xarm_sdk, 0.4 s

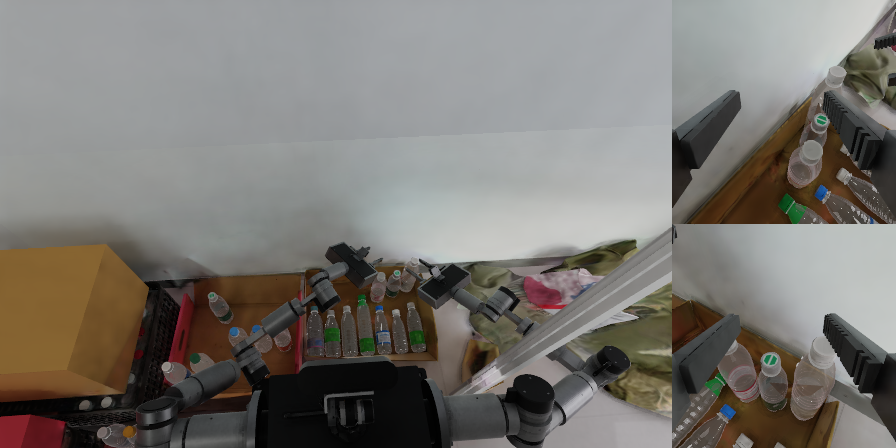R 512 -293 301, 77 49 -42, 54 -84 1, 54. L 550 -148 332, 53 -65 -55, -77 -63 0, 54. Camera -85 27 1486, 56 -4 -83, -7 -100 0
right.set_servo_cartesian([511.7, -292.9, 300.7, 179.2, -65.1, 33.3])
right.set_gripper_position(503)
left.set_servo_cartesian([550.5, -147.8, 332.3, 179.6, -56.8, -50.3])
left.set_gripper_position(502)

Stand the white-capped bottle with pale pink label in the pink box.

right.set_servo_cartesian([545.8, -325.8, 274.9, 180.3, -61.1, 29.2])
right.set_gripper_position(504)
left.set_servo_cartesian([516.6, -170.6, 251.7, 179.9, -42.5, -48.4])
left.set_gripper_position(506)
